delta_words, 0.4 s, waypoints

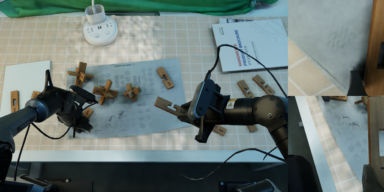R 101 615 210, -65 72 22, 34 2 94, 25. L -227 834 243, -1 100 -3, 86 -1 -52, 41. Camera 855, 0 92 38, 100 0 0

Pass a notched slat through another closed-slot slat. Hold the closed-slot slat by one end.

R right 0 close 25 L up 16 tipaway 0 open 3
